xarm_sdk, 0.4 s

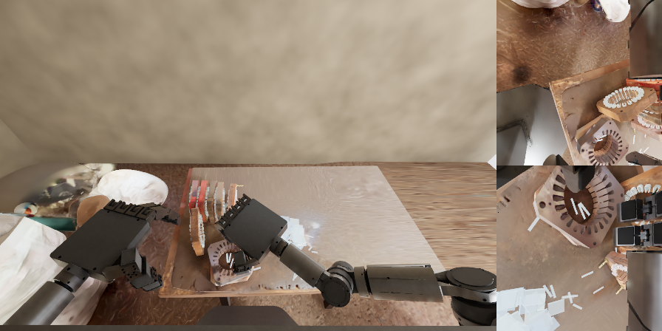R 329 26 123, 7 3 -100, -99 -9 -7, 52, tips -108 -44 148, -128 -97 148, -106 -117 149, -51 -80 42, -34 -101 43. L 251 230 228, -8 -12 -99, 91 41 -12, 131, tips -106 20 158, -179 163 137, -155 185 138, -47 84 40, -28 103 41. Base. Camera 33 -1 757, 72 0 -70, 0 -100 1
right.set_servo_cartesian([329.0, 26.3, 122.9, -175.8, 1.1, -84.8])
right.set_gripper_position(271)
right.move_thumb(-107.7, -43.9, 147.8)
right.move_index(-127.7, -96.8, 147.8)
right.move_middle(-105.9, -116.5, 149.4)
right.move_ring(-51.2, -79.9, 42.2)
right.move_little(-34.1, -100.8, 42.9)
left.set_servo_cartesian([250.9, 230.3, 227.7, -172.8, 4.1, 114.7])
left.set_gripper_position(665)
left.move_thumb(-105.9, 20.1, 158.0)
left.move_index(-178.8, 163.2, 136.7)
left.move_middle(-155.2, 184.9, 137.5)
left.move_ring(-47.0, 83.8, 40.0)
left.move_little(-28.5, 103.5, 40.6)
base.move(0.0, 0.0, 0.0)

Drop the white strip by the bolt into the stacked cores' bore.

right.set_servo_cartesian([324.9, 9.9, 142.0, -176.1, 1.6, -85.0])
right.set_gripper_position(261)
right.move_thumb(-107.7, -43.9, 147.7)
right.move_ring(-51.5, -80.1, 41.6)
right.move_little(-34.3, -100.9, 42.5)
left.set_servo_cartesian([251.1, 230.2, 227.8, -172.9, 4.0, 114.7])
left.set_gripper_position(657)
left.move_thumb(-105.8, 19.9, 158.1)
left.move_index(-179.0, 163.4, 136.7)
left.move_middle(-155.5, 185.2, 137.4)
left.move_little(-28.7, 103.6, 40.0)
base.move(0.0, 0.0, -0.1)
